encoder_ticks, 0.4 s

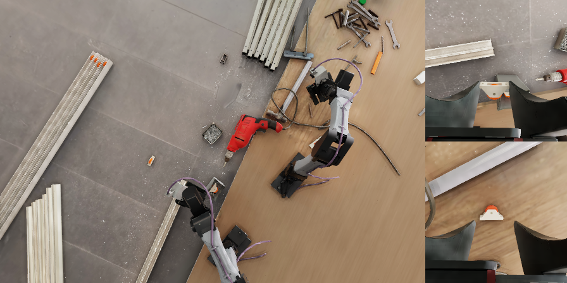R joints -71 108 76 -38 -21 -54, 162 -599 58, 43 -17 -88, -25 -97 7, 70. L joints -22 79 63 -44 -10 -28, 297 126 147, 52 -2 -85, 13 -99 10, 50. Camera 340 -57 1449, 3 -3 -100, -75 -66 0
1243,3282,2911,1612,1814,1437,70,1801,2946,2763,1545,1932,1727,50

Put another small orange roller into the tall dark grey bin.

1243,3282,2911,1612,1814,1437,71,1650,2879,2731,1516,1872,1610,37
